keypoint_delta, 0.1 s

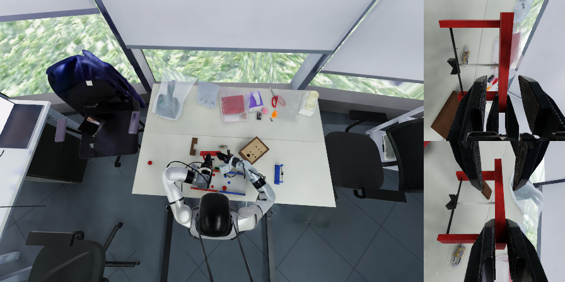R 46 975 251, -77 44 47, -20 -86 47, 10. L 1 981 239, 18 44 88, -20 -86 47, 33. Camera 1122, 1 95 32, 100 -1 0

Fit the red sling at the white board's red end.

R502495503498490507502507497 L501505508502504498500496502
